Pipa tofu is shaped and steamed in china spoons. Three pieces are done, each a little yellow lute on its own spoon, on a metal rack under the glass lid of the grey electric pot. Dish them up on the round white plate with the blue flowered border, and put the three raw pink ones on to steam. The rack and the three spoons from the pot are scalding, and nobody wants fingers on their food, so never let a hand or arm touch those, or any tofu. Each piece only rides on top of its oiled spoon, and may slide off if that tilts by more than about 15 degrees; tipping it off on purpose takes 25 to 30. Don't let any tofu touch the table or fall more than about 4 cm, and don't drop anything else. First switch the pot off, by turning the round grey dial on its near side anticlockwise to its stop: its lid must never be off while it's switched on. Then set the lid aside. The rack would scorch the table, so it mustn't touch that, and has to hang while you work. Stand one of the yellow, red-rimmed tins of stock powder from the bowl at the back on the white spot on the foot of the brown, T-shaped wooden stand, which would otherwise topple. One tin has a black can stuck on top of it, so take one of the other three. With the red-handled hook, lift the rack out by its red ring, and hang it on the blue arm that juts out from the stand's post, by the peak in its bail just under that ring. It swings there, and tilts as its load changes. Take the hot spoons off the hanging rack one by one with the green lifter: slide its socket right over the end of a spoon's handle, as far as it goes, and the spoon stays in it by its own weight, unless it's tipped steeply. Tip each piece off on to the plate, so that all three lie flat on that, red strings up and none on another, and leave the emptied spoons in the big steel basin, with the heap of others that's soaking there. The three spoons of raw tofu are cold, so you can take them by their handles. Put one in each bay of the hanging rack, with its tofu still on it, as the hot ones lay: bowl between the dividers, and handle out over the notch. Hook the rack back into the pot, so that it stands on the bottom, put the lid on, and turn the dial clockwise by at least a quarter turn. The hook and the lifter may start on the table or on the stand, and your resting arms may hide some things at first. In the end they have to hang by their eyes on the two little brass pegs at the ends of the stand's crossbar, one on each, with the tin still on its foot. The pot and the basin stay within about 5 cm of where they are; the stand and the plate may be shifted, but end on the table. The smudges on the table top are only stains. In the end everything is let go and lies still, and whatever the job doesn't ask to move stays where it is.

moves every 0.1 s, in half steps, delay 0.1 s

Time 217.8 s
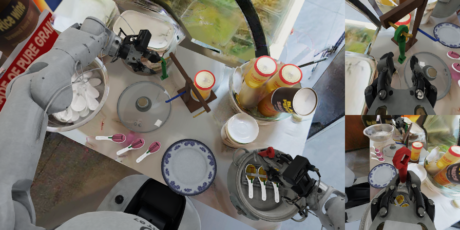C575 R569666266432530568571500571016e591579188 L487687349586546477474499403041e424620296

R547492488500510500490
R560490483500514500490
R568490482500518500490e514502452
R541492491502512499490e510504464
R522512496502506499490
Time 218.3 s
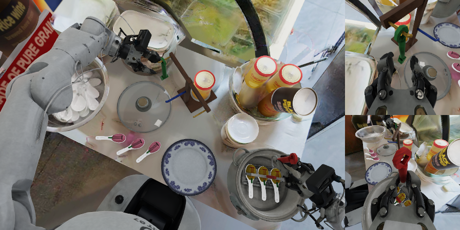C575 R582664262440529575578501562016e593580180 L487687349586546477474499403041e424620296

R515528494
R514534492500502500490
R511524496
R503520497
R502518499
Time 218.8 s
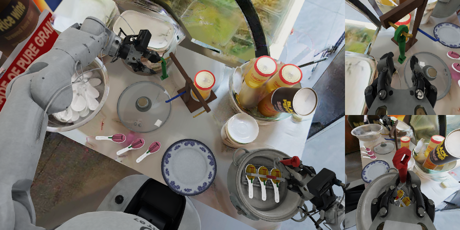C575 R585669261442529576580500560016e595584180 L487687349586546477474499403041e424620296

R501518497
R502516499e506512493
R502516499e506512493
R502516499
R502512499
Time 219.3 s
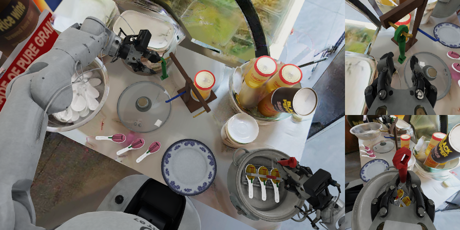C575 R585673261442529576580500560016e596587180 L487687349586546477474499403041e424620296

R502506499
hold
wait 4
R500504483500502500490
R499508464
R496508456498502501490
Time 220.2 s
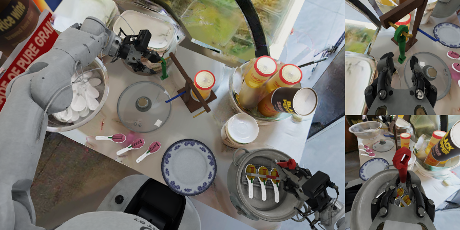C575 R585675257443529577580500560016e597588178 L487687349586546477474499403041e424620296

R495502459
R496494467
R496488474
R497480486e497486471
R499474496e497484475
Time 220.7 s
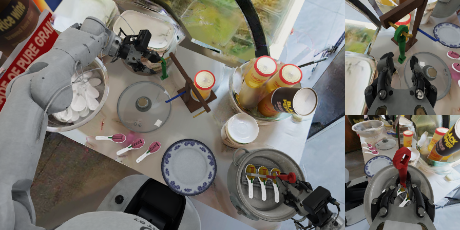C575 R584675250443529577580500559016e597585173 L487687349586546477474499403041e424620296

R501462502
R501454502
R500438504
R500426506
R500420506
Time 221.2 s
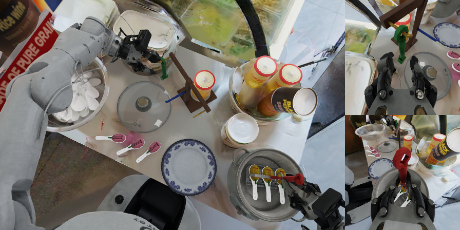C575 R584662249443529577580501559016e594577167 L487687349586546477474499403041e424620296

R500420506e476454464
R492424507e473458463
R485424512504504500490
R461450521
R440476527
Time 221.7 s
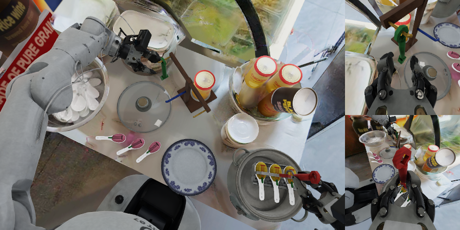C575 R581646252445529578582500558016e588567162 L487687349586546477474499403041e424620296

R438488524500502500490
R438486524e489486494
R433486526e491490493
R437484526501502504490
R437488526
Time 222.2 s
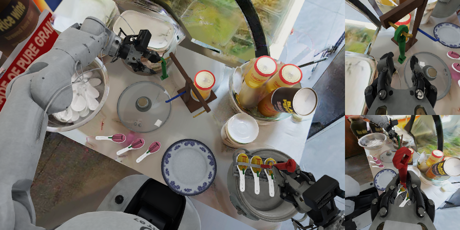C575 R567644258446529579583500556016e585562163 L487687349586546477474499403042e424620296

R433490526500502500490
R438492522
R435496521e503504503
R431498527500502500490e508510505
R437494524
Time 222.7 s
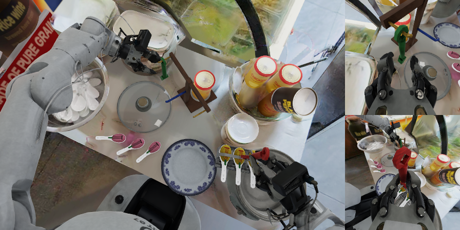C575 R553643265449530580584499554016e583561166 L487687349586546477474499403042e424620296

R435500521501500502490
R432506524501502502490
R433506521
R436514523499502503490
R435520525e514528546
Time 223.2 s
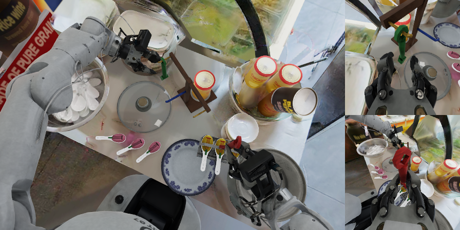C575 R537644272452528583586499550016e584563175 L487687349586546477474499403042e424620296

R436522518498500501490e514530542
R442522522499504503490
R439530526499508503490
R440530521499506503490
R438528522499510503490
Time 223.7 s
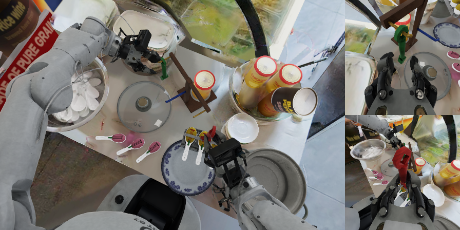C575 R523651279457529586589499545016e585571190 L487687349586546477474499403042e424620296

R435526527499516503490
R435522521499512503490
R436520523499514503490e490564568
R438518533501520502490e482578576
R437514526500516504490
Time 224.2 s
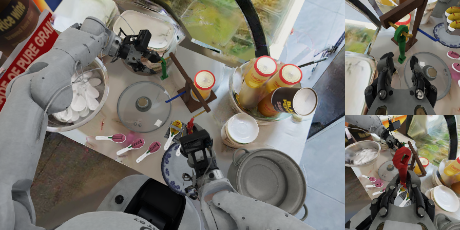C575 R510657287474529592596499528016e581584208 L487687349586546477474499403042e424620296

R438514528500518504490
R436514535501522502490
R442514527501516502490e445554562
R444512532501518504490e420524565
R446510542503526501490
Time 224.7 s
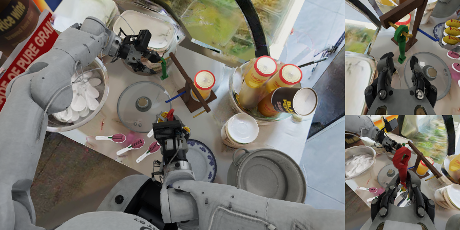C575 R499661295492530595600500508016e570599224 L487687349586546477474499403042e424620296

R454504531503516501490
R460502530500514500490e424498536
R469504537500522500490e417494534
R464494535504516500490
R475498529504514500490
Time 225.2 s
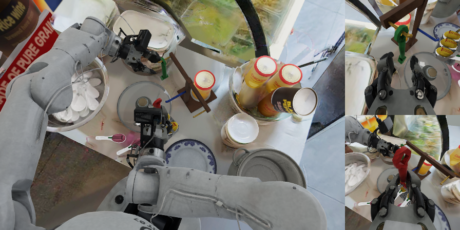C575 R489663303509530595600500490016e550600234 L487687349586546477474499403042e424620296

R481502524502514499490e441492514
R482502520500512500490e438478511
R486492520504508499490
R491494516504506499490
R492498514502506499490e458476501
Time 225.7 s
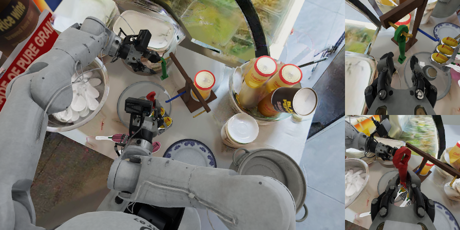C575 R486664308519529594598500480016e538600237 L487687349586546477474499403042e424620296

R490500512500506500490e449468500
R491492516503506497490
R495496515504506499490
R497496510e471484498
R497498503e478480498
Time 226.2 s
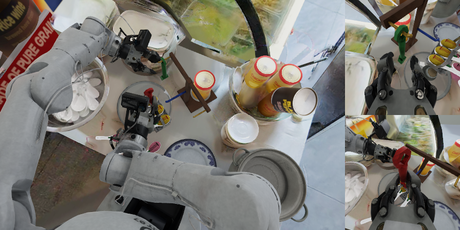C575 R485665310523530593597501475016e531597237 L487687349586546477474499403042e424620296

R499492503
R501496502
R501496502
R501496502
R501496502
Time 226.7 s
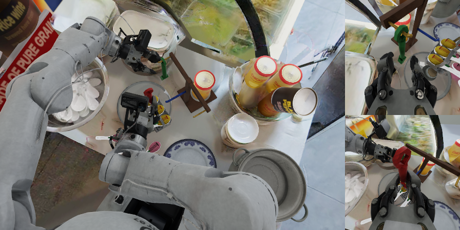C575 R485665311524529593597500475016e529595237 L487687349586546477474499403042e424620296

R499496503
hold
hold
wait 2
R516500509
R532504518498500501490
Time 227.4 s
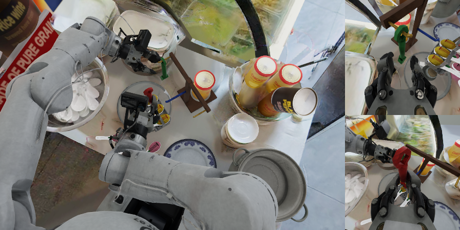C575 R485665311523529593597500476016e529595237 L487687349586546477474499403042e424620296

R545504523e516478496
R545504523499500503490e515476494
R541500523
R538502520
R534502517
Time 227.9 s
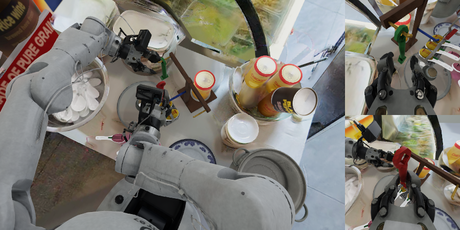C575 R495666317522530593597502476016e533591236 L487687349586546477474499403042e424620296

R535500519
R527504515
R519510510
R510518505e510520503
R504522500e508524505
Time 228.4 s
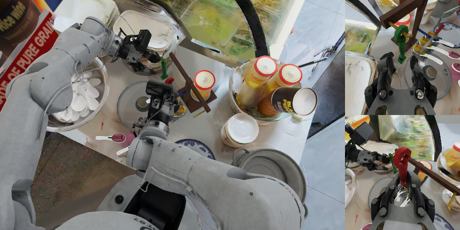C575 R500667320522530593597501476016e536592236 L487687349586546477474499403042e424620296

R504526499
R504524500
R510522505
R515520505
R521514509
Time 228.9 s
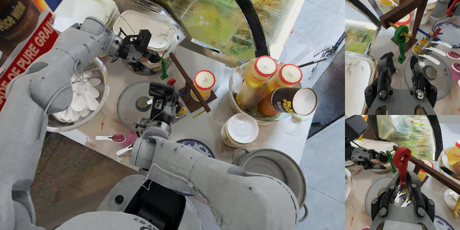C575 R502671322522529593597502476016e537595237 L487687349586546477474499403042e424620296

R523510508
R520506507
R512506504
R512504504
R512504504
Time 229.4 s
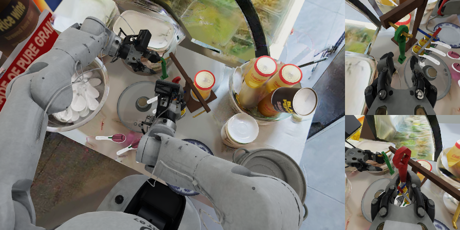C575 R505672323522530593597502476016e538596236 L487687349586546477474499403042e424620296

R516502507
R516502507
R515502505
R509502501
R504504499
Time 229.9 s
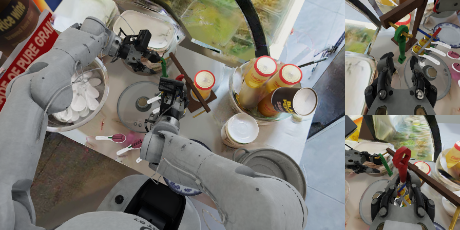C575 R508672325523530593597501476016e539595236 L487687349586546477474499403042e424620296

R503504497
R503504497
R501506497
R501506497
R501506497
R501506497
R501506497
R501506497
R501504497
R501504497
R499504498
R499504498
R499504498
hold
L512506498501500502500
L524514495
L523508493
L517510494501498502500e505492502
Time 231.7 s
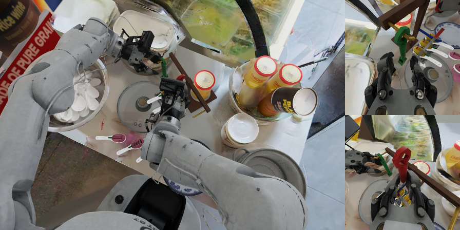C575 R508672325523530593597502476016e539595236 L491689348585546477474499403042e425620296

L516510496e503490503
L515506494
L513506495
L513508495
L513508495
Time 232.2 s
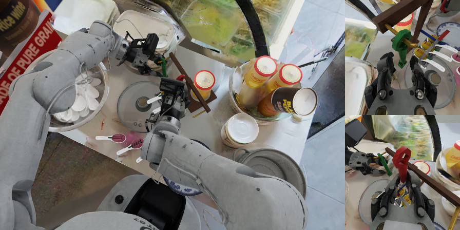C575 R508672325523530593597502476016e539595236 L494691348585547478475499403042e426619296

L515508494
L511506496
L507504497
hold
hold
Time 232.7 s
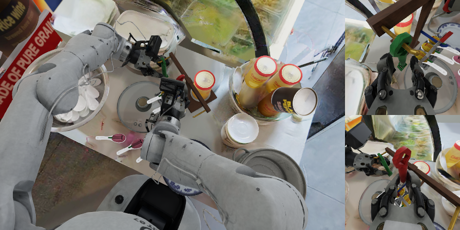C575 R508672325523530593597502476016e539595236 L496692347585547478475499403042e428620295

hold
L502502499500500500460
L500500500500500500460
L500500500500500500472
L500500500500500500484
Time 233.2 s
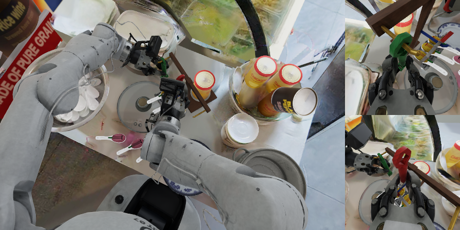C575 R508672325523530593597502476016e539595236 L496692347585547478475499403017e427620295

L500500500500500500484
L500500500500500500484
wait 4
R499478498500502500490 L492494497
R499456498499504498490 L482488492
R498438494 L473482487
R498436488 L468480484
R496456463503492501490 L464482479
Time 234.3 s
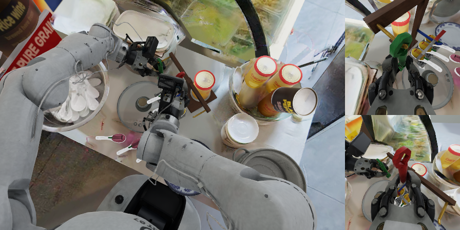C575 R508663323525531592596500474016e541589234 L491690344585547478475499403016e422613297

R494476440501484502490e543466479 L461482476
R496490435498482501490 L464484478
R495492438500482500490 L473488480506506498490
R497498431500482500490 L479492478512514498490
R497502426498482501490 L479492480512516498490
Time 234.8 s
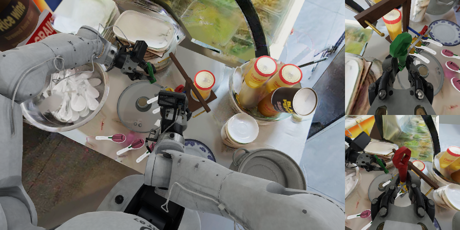C575 R506661307510531594599502489016e549581230 L483687338584548476470504405016e414604297

R504504428498480501490 L480494482514516497490
R511506429501478502490 L483498483516518496490
R516510430500480500490 L484498480514518497490e502490499
R533514442499478498490 L483498483514518497490
R550514453502476499490 L484498480516520498490
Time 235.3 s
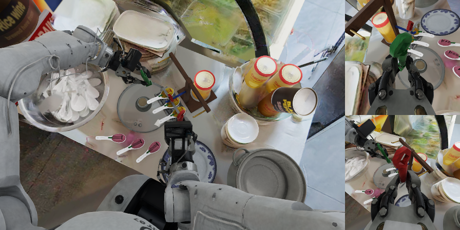C575 R508663290490531594599503510016e557576224 L478687333581549468455517412016e413602297

R566516460501480497490 L485498482516518498490
R569516473501480497490 L484496480514520497490
R576516486501480497490e539488468 L481498479516520496490
R573514493502484495490e536494471 L485498484514518497490e482498498
R564510499503490497490 L482496481516522496490e480496497
